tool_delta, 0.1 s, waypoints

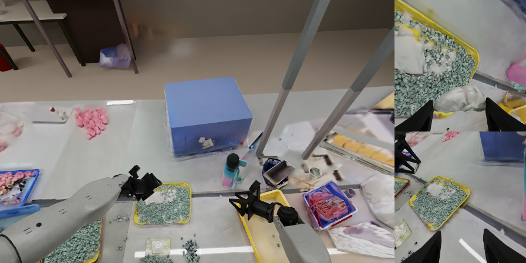R 144 807 314, -78 36 51, 63 39 68, 44. L -201 838 377, 42 84 34, 71 -54 46, 54. Base. Camera 995, -1 76 64, 100 2 0

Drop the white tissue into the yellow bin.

R513482549500500500501 L486538512485504486491 B500500501
